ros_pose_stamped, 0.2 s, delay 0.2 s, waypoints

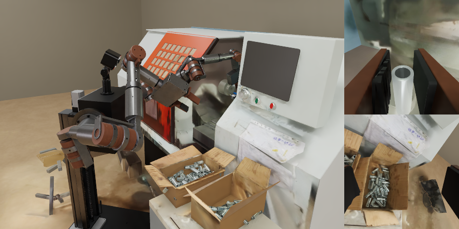R 569 -266 489, 76 31 -57, 64 -48 60, 72. L 732 750 322, 18 40 -90, -64 -64 -41, 17. Base. Head 16 28. Camera 758 -1310 832, -23 91 -34, 97 25 0
right_pose: {position: {x: 0.5687, y: -0.2662, z: 0.4890}, orientation: {x: 0.730, y: 0.501, z: 0.454, w: 0.101}}
right_gripper: {position: 0.0716}
left_pose: {position: {x: 0.7325, y: 0.7496, z: 0.3216}, orientation: {x: -0.907, y: 0.357, z: -0.011, w: 0.225}}
left_gripper: {position: 0.0174}
base: {forward: 0.0000, left: 0.0000, turn_left: 0.000}
head: {pan: 0.279, tilt: 0.487}

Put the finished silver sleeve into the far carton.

right_pose: {position: {x: 0.5636, y: -0.2056, z: 0.4890}, orientation: {x: 0.647, y: 0.607, z: 0.451, w: 0.094}}
left_pose: {position: {x: 0.7012, y: 0.6694, z: 0.3716}, orientation: {x: -0.923, y: 0.349, z: 0.002, w: 0.163}}
left_gripper: {position: 0.0000}
base: {forward: -0.0009, left: 0.0002, turn_left: 0.001}
head: {pan: 0.278, tilt: 0.484}
